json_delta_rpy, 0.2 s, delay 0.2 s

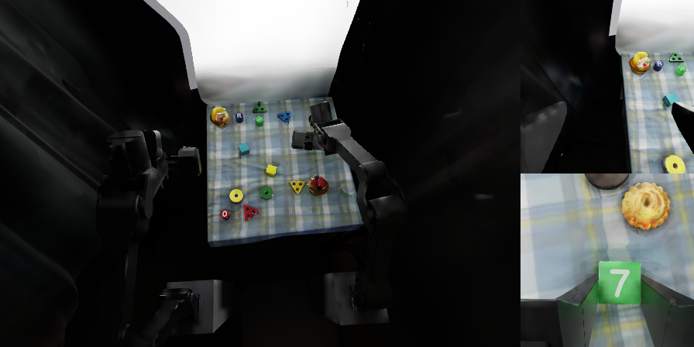R 498 -186 22, 40 -7 -91, -17 -99 0, 28. L 358 250 291, 76 1 -64, 0 -100 -1, 86. Camera 51 33 875, 38 -1 -93, -5 -100 -1

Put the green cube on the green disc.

{"right": {"position": {"x": 0.1, "y": -0.5, "z": 2.6}, "grip": 0.22}}
